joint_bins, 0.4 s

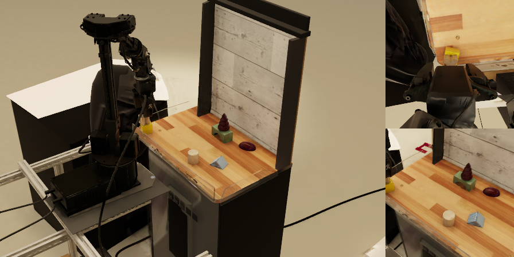R joints 44 2 34 2 53 49, 189 189 79, 1 1 -100, -12 -99 -1, 51. Camera -432 -883 775, 51 68 -53, 80 -60 0

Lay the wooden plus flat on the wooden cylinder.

128 142 135 130 104 129 254
